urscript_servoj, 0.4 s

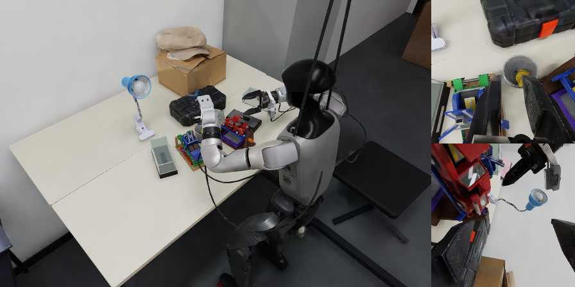R joints -33 -58 21 11 -43 -52 -6, 325 -92 153, 46 88 -14, -3 18 98, 82. L joints -65 41 -29 2 -86 64 40, 405 77 125, 72 -26 -65, -39 -92 -7, 21. Camera -321 718 961, 50 -50 -71, -70 -71 0
servoj([-0.5801, -1.0207, 0.3613, 0.1975, -0.7452, -0.9046, -0.1041]) # right
rq_move(1) # right
servoj([-1.1414, 0.7096, -0.5144, 0.0265, -1.5001, 1.1167, 0.6985]) # left
rq_move(190) # left

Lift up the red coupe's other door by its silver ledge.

servoj([-0.5252, -1.1617, 0.3030, 0.3769, -0.8529, -1.1302, -0.3533]) # right
servoj([-1.1622, 0.7901, -0.6259, -0.0926, -1.3082, 1.1159, 0.4513]) # left
rq_move(191) # left
